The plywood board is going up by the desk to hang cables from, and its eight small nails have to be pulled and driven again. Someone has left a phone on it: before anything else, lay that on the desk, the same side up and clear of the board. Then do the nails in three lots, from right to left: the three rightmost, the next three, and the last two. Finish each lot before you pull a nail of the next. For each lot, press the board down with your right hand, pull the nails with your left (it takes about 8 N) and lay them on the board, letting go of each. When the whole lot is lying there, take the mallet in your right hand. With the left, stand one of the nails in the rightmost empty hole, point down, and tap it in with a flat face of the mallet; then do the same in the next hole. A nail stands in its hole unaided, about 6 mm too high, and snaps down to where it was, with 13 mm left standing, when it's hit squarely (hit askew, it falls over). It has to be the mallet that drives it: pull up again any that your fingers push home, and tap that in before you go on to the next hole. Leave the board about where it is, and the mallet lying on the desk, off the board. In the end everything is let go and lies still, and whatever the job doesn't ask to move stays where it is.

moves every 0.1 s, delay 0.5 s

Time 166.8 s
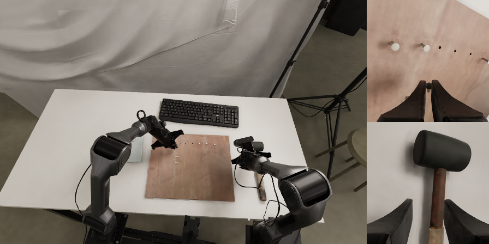C556 R588723352539581544590456501032 L495729369546589497585457531005

R504499497 L502509494473458498495
R504500497 L503513495484478499495
R503500497 L504516495492494499495
R502500498 L504516495495498499495
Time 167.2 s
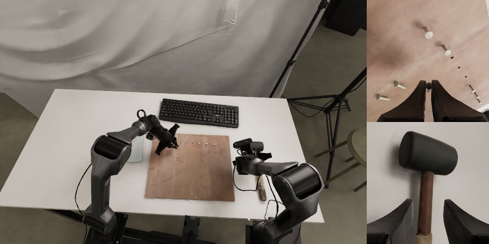C556 R590723353547574549585447499032 L493729369548588498542479588005

L505515495496499499495
L505514496497500499495
L505514494497501499495
L505513494497501499495
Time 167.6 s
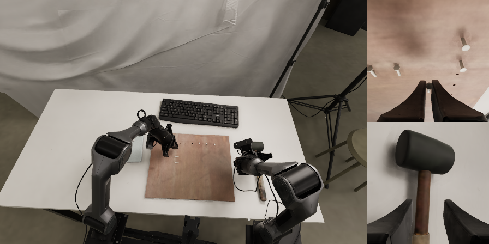C556 R591723352549573549584445498032 L493732367548588497507499600005

L504511494497501499495
L502509494497500499495
L502507494497500499495
L501507493496501499495
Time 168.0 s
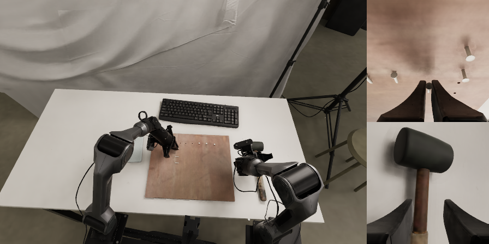C556 R592723352549572548583445498032 L493734367548588498506500600005

L501507493496501499495
L501507493496501499495
L501505493497501499495
L501503494
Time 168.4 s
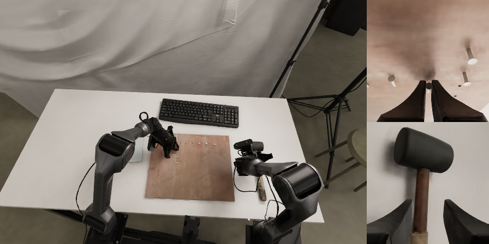C556 R592723352549572548583445499032 L494735368549587498506499600005

L501502495
L500501496
L500501497
L500501498
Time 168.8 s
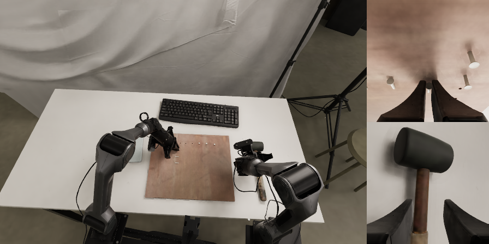C556 R592723352549572548583445499032 L494737367549587497506500600005

L500501498
hold
L500501499499500501514
L499501499499500501511
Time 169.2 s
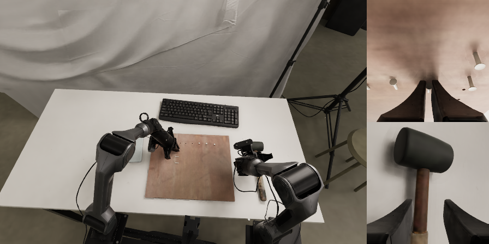C556 R592723352549572548583445499032 L494737367549587496506501600005

L499501500500500501507
L499501503
L499501502
L499501502
R503509505500502501500 L499498502
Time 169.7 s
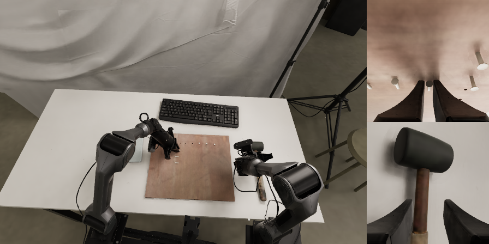C556 R592723352549572548583445499032 L495737366550587495507502600016

R506516508500504501500 L499496502
R507519510500505501500 L499495502
R504515512501504502500 L499494502
R503512512501502502500 L500493502
R502510510 L500491502
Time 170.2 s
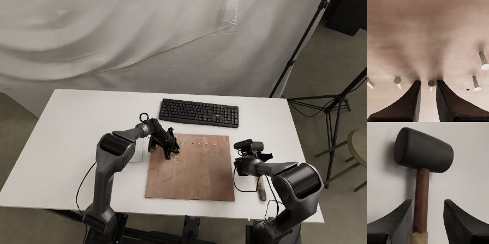C556 R592725352550572548583444498032 L495737366549587495506503600016

R502509509 L500490502
R501508509 L501490502
R501507508 L502489502
R501507508 L499489503
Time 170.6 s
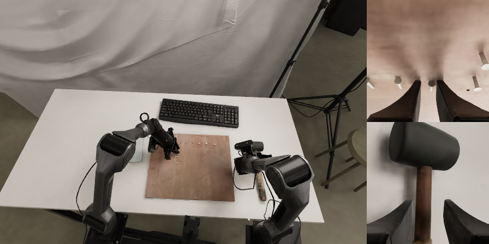C556 R595730353552572545582443496032 L494737366548587495506503600016

R501507508 L497489504
R500504507 L497489504
R499502506 L498489505
R499501505 L499489505
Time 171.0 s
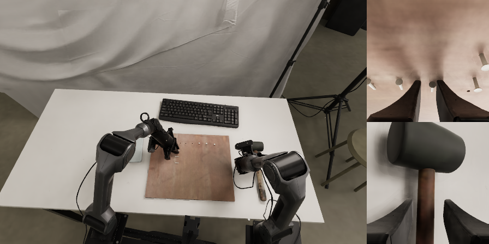C556 R596732354552572545582443496032 L494737365547588495506503600016

R498501504 L500489504502500498500
R498501504 L500489505502500498500
R498500504 L500490504502500498500
R499500503 L500491504
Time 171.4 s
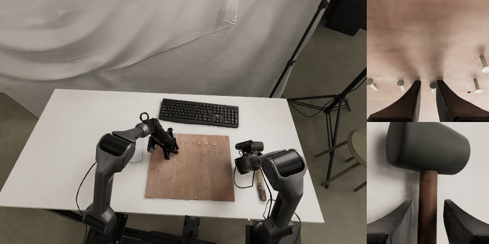C556 R597734355552572545582444496032 L493737365547588494506503600016

L501493503
L501496502
L502498502
L501499501
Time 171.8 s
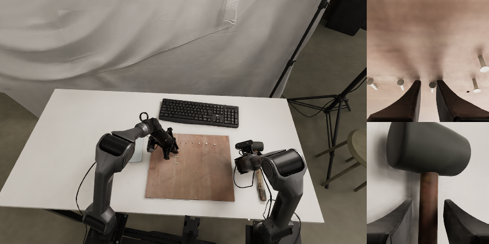C556 R596734356551573546583444495032 L493736366547588494506503600016

hold
hold
hold
R500500500500500500468
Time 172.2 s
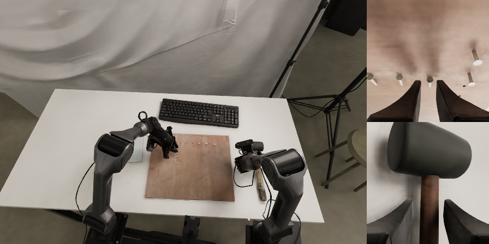C556 R596734356551573546583445495032 L493734366548587495507502600016

R500500500500500500468
R499501500500500500482
R498501500500500501482
R499501500500500501482
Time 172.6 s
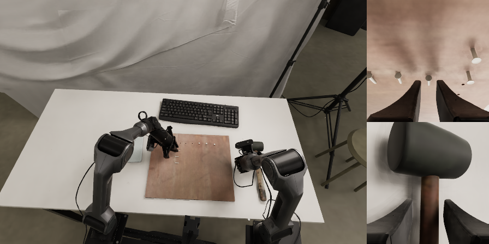C556 R596734356551573546583445495032 L493734366549587495506502600016

R499493500 L502503500500499500500
R499485500 L504506500500497500500
R499479500 L505506500500497500500
R500476502 L504507500500497500500
R502474504502500498490 L503508499
R503476504503501498490 L503509498
R504478504503501497490 L502510497499498501500
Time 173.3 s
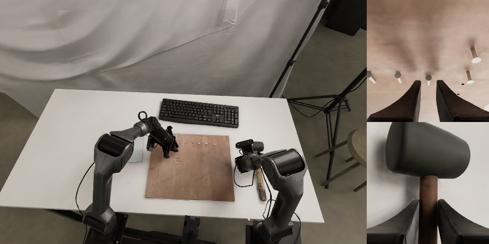C556 R596734356550574545584446495019 L493734366549587495506502600016

R505478504503501497490 L502511496
R505478504503501497490 L501511497499498502500
R505477504504501497490 L501511496
R506479503504501497490 L501511497498498502500
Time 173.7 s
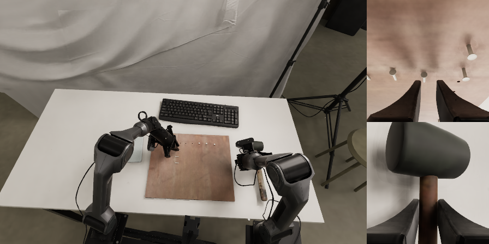C556 R595730355549576544585447497019 L494734368550586498503501600016

R506483503503501497490 L500510496
R505485503503501497490 L500510496
R505487503503501497490 L500509497
R505487504503502497490 L500509497
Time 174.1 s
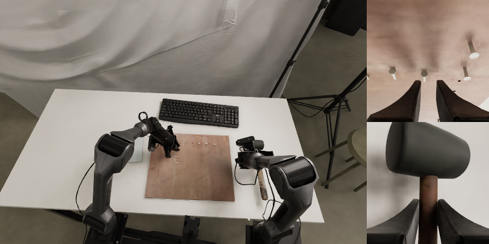C556 R595727356548576544585448497019 L495734368550586498503500600016

R505486504504502497490 L500508497
R504489503503501497490 L499506498
R503493501 L499503499
R501497501
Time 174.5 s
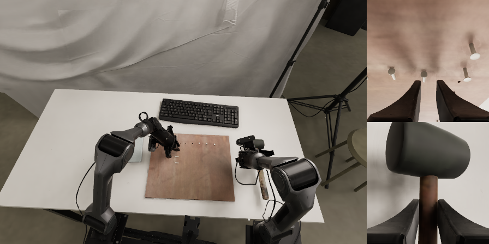C556 R595726356548576544585448498019 L495735367550586498501501600016

hold
hold
hold
R495499501503500508490 L499500498
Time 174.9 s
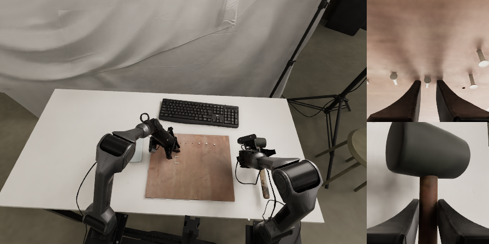C556 R596723356551573545584445495019 L495736367549587498501502600016

R491498501505501516490 L499500497
R484498501506500522490 L499500498501500499484
R481501499506500524490 L499499499501500499484
R477502498505500525490 L500489498500501499495
R474501498505499526490 L501478497499501500495
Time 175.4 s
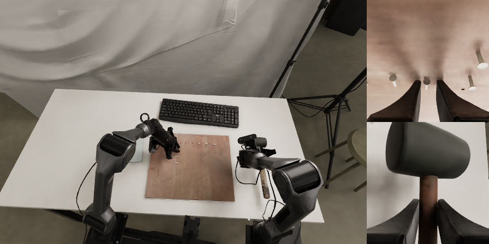C556 R596722357549574547585448493019 L495737367549587498501502600016

R470499499505498527490 L501479497511521500495
R466498499504497528490 L502483499523542500495
R462497499504497528490 L503488501532558500495
R460496499503496528490 L502491501535564500495
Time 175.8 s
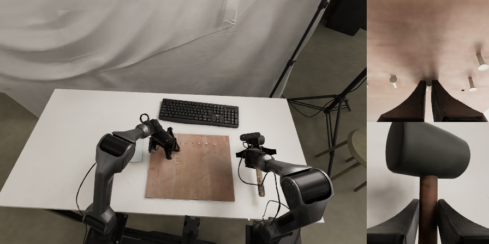C556 R590720358530578554595470490019 L494736366549587498500502600005

R458494500503494527490 L502491501536565500495
R456492501502494528490 L503491501536565500495
R454491502501493528490 L503491501536565500495
R453489501500493529490 L502491500535565500495
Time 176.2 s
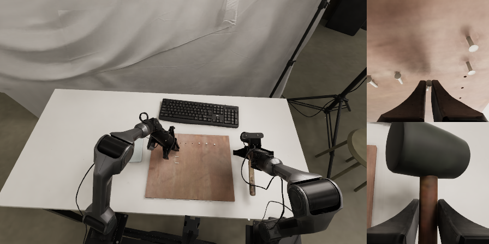C556 R582719359511580559599494490019 L495734367548588497533485593005

R453490500498492529490 L503487501530546505495
R453489501498491529490 L503483502525527509495
R454488502497492529490 L505482505523512510495
R455488502496492529490 L506482508524508510495
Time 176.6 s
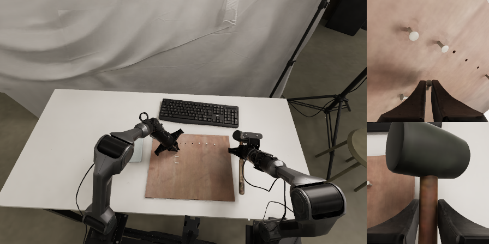C556 R571718360489577563598520494019 L496733368547588496583458537005

R458488503495493530490 L508484510524506509495
R460487503495494530490 L509484511524506508495
R464486503494494530490 L512485513524507506495
R466485502493495531490 L514485514525507505495
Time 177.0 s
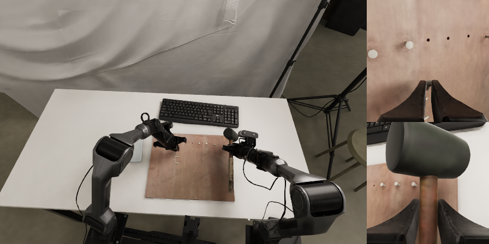C556 R557717361461570560588547502019 L499729367539592506591462485005

R471485502492496531490 L517486516524508502495
R474485501492496531490 L520486517524510499495
R482486502495498523490 L522487518524511498495
R488486502498499516490 L523490518525511498495
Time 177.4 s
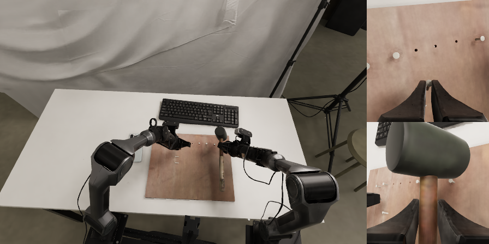C556 R546716362441561553573569503019 L502726369532591526592476469005

R493486502500500511490 L523495518524511498495
R494487502501500510490 L522499516523512498495
R494488502501500509490 L515499511516509498495
R494488502501500509490 L514500509514508497495
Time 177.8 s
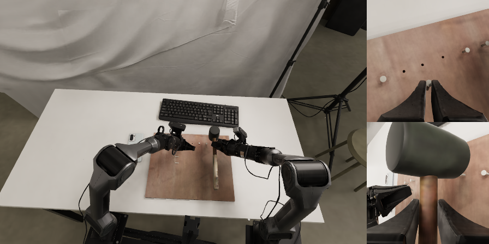C556 R540716362428551547557582499019 L508724372535584542588485456005

R494490501501499507490 L512501509513507496495
R496492500501499505490 L512503508514508496495
R497495500501499503490 L509500506510506497495
R498498500 L505500502506503498495
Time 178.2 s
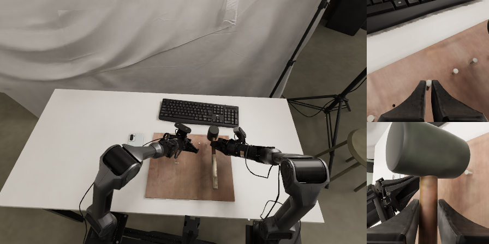C556 R539715362426548547554584498019 L514724375543572555582496442005

L502500500503501498495
L501502498
L500503498
L500503498
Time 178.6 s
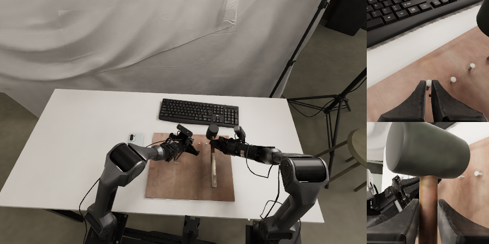C556 R538713363423544547549587499019 L517726376549564559577500436005

L500501499
hold
L501497502
L501497503
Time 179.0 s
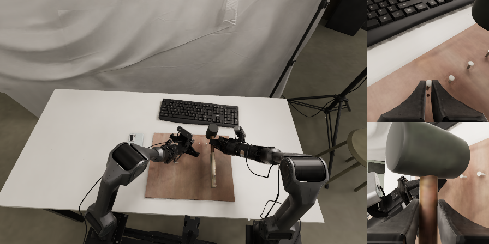C556 R538713363423543547548587499019 L517728375550563560576500436005

L501497502
L501497502
L501498502
hold
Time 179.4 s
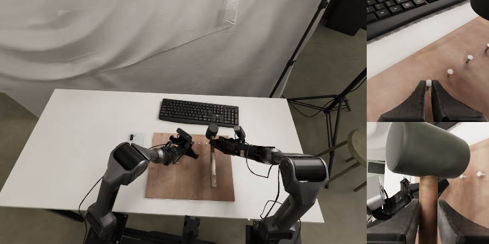C556 R538713363423543547549587499019 L517729374551562559576500435005

hold
L498501499
L496502498
L495504497
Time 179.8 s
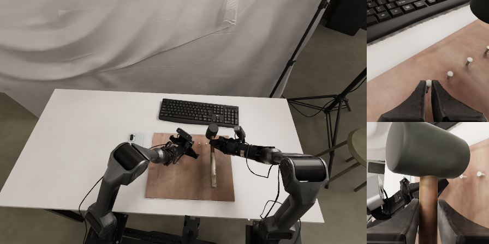C556 R538713363423543547549587499019 L517729375551561560576500436005

L497505497
L499505499
L500505500
L500504500
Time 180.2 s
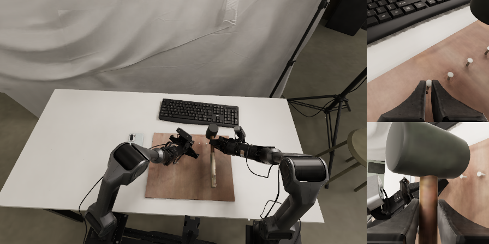C556 R538713363423543547549587499019 L517729375551561561576500436005

L501503501
L501502502
L501502502
L502503503
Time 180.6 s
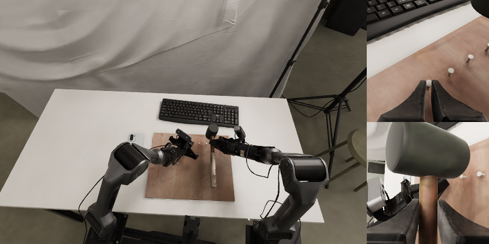C556 R538713363423543547549587499019 L516730374551561561576500436005

L502504502
L501504502
L500506501
L500506500
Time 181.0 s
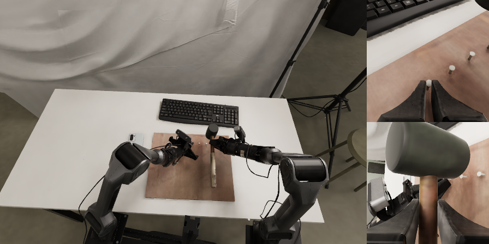C556 R538713363423543547549587499019 L516731374551561561576500436005

L499507500
L499507500
L499508500
L498509499
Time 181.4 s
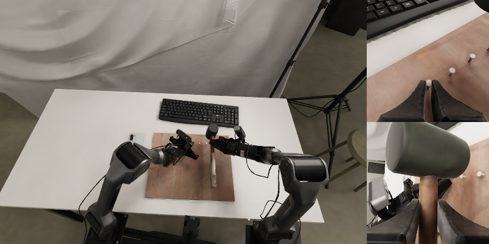C556 R538713363423543547549587499019 L517731375552560561576500435005

L498507499
L500500500500500500495
hold
hold
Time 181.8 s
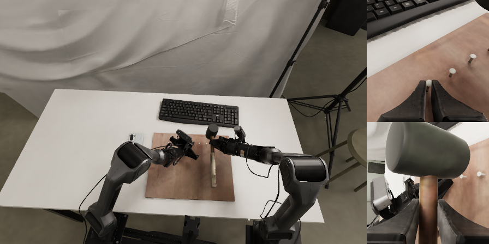C556 R538713363423543547549587499019 L517732375552560561576500435005

hold
L500501500500500500514
L500501500500500500511
L500501500500500500507
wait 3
L498492498
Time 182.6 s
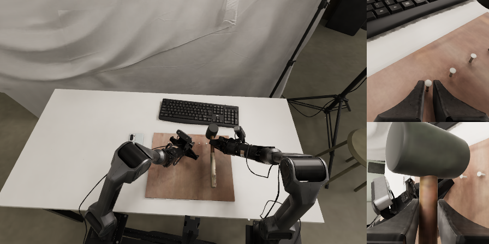C556 R538713363423543547548587499019 L517732375552560561576500435016

L497485496
L496471495
L496461496
L497470496
L493481494493495501500
L489489491486490502500
L485492489481487500500
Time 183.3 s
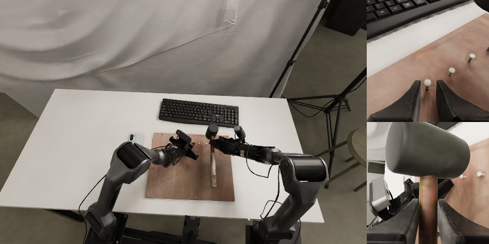C556 R538713363423543547548587499019 L517729375552559562576500435016

L485490488480486498500
L483491487480486497500
L482492485479486496500
R486499503501496500490 L482494487482488497500
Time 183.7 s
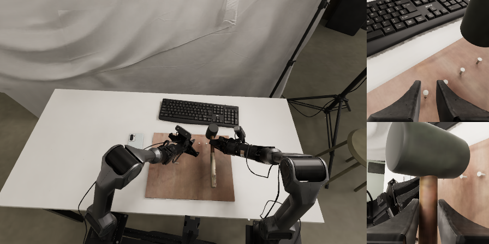C556 R538713363423543547548587499019 L515721374549563561579497439016

R471499505503491500490 L483495490484488498500
R460500507504488500490 L484495491486488499500
R457501505504488500490 L484495492487490499500
R456501503504488500490 L484496493487491499500
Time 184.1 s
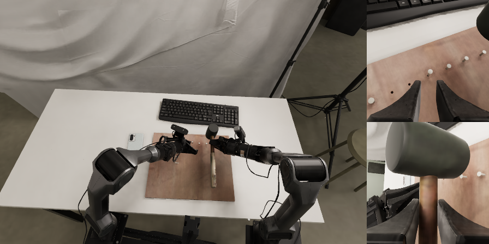C556 R537713363423543547548587499019 L509720369540576551588483456016

R457501501504488500490 L485497493486491498500
R474509499501493498490 L485498492484490496500
R491517497497497496490 L485499490481489495500
R502515498497500496490 L485501489480489494500
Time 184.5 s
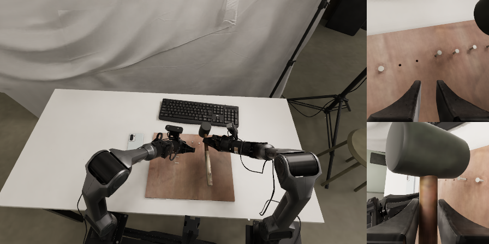C556 R526713366418541540548587508019 L504720366535583543592477469016

R504510500498501497490 L487502489479489493500
R503504500 L489505490479490492500
R503502500 L490508491478490492500
R503502500 L492510492478491491500
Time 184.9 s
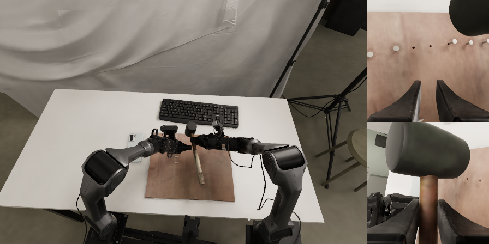C556 R515716366414541531547587515019 L498722364533590530594470487016

R502502500 L494511492478491491500
R502502500 L497511493479492489500
R502501500 L498510494480493489500
L500506495485495492500
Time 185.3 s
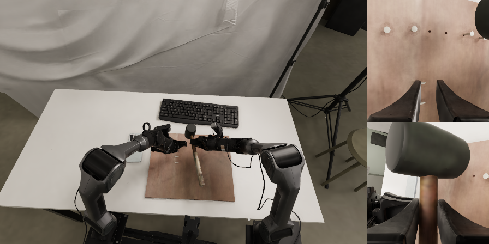C556 R515717366415542531548587514019 L494724362536592516593463505016

L500501497480477494500
L501498498474458497500
L500497498467443498500
L500497498464438498500
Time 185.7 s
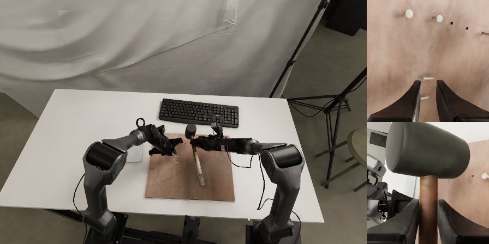C556 R516717366415543531549586513019 L492729361544590500587458524016

L500497498463437498500
L500497498463437499500
L502500498474458499500
L503503498486478499500
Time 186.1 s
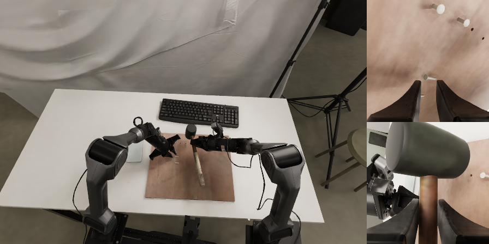C556 R516718366415543531549586513019 L491731360547588496570466563016

L504505497494494499500
L505506498497498499500
L505506499
L504504499
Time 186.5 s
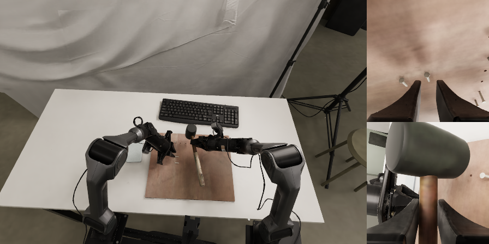C556 R516718366415543531549586513019 L490732359548588497511497599016

L503501499
L502500499
L501499499
L501499498
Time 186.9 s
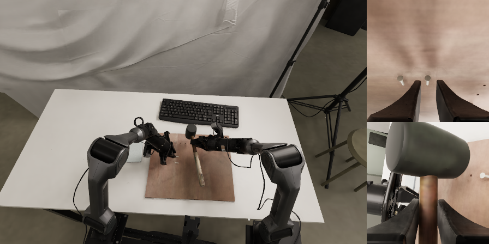C556 R516718366415543531549586513019 L491734358549587497506501600016

L501499499
L501499499
L501499499
L501499498
L501499498
L501500498
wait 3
R504515496496501497490 L502502500
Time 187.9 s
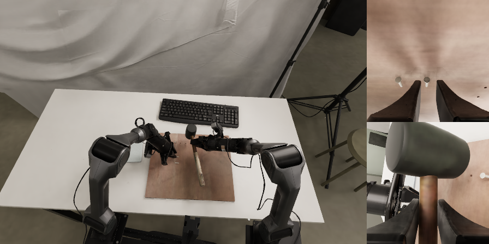C556 R516717366415543531549586513019 L491734358549587496505501600016

R508529492493501493490 L504504500
R508531492493501493490 L505505500
R510538489491501492490 L505505501
R512542487490501491490 L505505502
R512542486490501490490 L504505503
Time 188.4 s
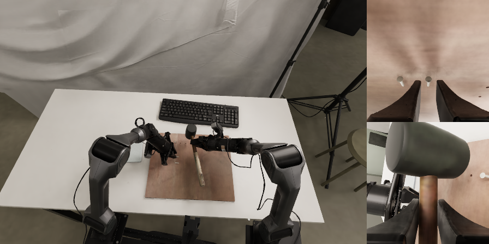C556 R516718366416544531549586512019 L491734358549587496505502600016

R515545483488501489490 L502504504
R520556477485502486490 L500502504
R522563474484502484490 L499501505
R521560475484502485490 L499501505
